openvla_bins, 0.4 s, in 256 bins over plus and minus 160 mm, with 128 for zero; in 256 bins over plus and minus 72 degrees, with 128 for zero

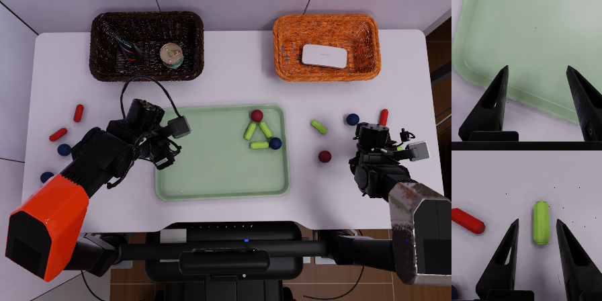R 464 -2 832, 77 -18 61, 23 97 0, 35. L -139 -21 796, 37 -9 92, 41 91 -8, 54. Camera 874, 0 -15 -99

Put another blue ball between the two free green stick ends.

128 128 128 128 128 128 98 39 131 131 126 117 111 148
